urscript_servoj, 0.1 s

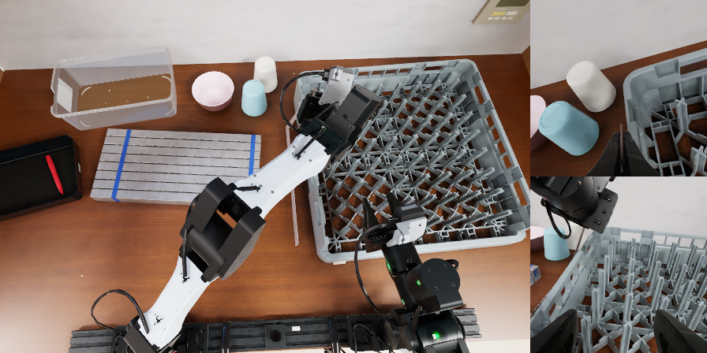R joints 8 6 1 -1 -1 -3, 248 -210 184, 98 16 -13, 17 -98 5, 48. L joints -46 139 119 -20 -49 -10, 518 -106 172, 88 15 -44, -1 -94 -34, 2. Camera 71 25 795, 37 -2 -93, -4 -100 0
servoj([0.1456, 0.1133, 0.0112, -0.0224, -0.0165, -0.0499]) # right
rq_move(122) # right
servoj([-0.8015, 2.4276, 2.0747, -0.3433, -0.8541, -0.1706]) # left
rq_move(248) # left

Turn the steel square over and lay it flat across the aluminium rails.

servoj([0.3751, 0.4768, 0.1375, 0.1072, 0.2162, 0.1371]) # right
rq_move(123) # right
servoj([-0.7283, 2.1536, 1.8200, -0.2394, -0.7048, -0.2789]) # left
rq_move(255) # left
